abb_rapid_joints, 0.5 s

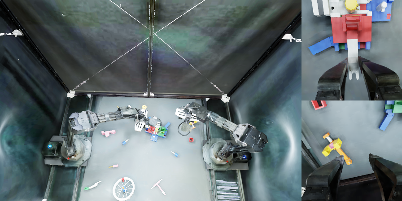R joints -40 -8 27 0 71 -113, 197 -240 153, 0 0 -100, 28 96 0, 41. L joints 26 24 6 -13 47 49, 182 26 44, -6 -26 -96, -96 28 -1, 16. Camera -202 5 1269, 43 -2 -90, 2 -100 3
T_ROB_R: MoveAbsJ [-40.2,-8.2,27.0,0.2,70.6,-113.3], vmax, fine, tool0;
T_ROB_R: g_MoveTo 40.9;
T_ROB_L: MoveAbsJ [26.3,24.2,5.5,-12.7,47.5,48.9], vmax, fine, tool0;
T_ROB_L: g_MoveTo 15.9;

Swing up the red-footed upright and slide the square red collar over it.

T_ROB_R: g_MoveTo 42.1;
T_ROB_L: MoveAbsJ [27.4,23.1,9.4,-17.5,42.4,53.8], vmax, fine, tool0;
T_ROB_L: g_MoveTo 37.3;
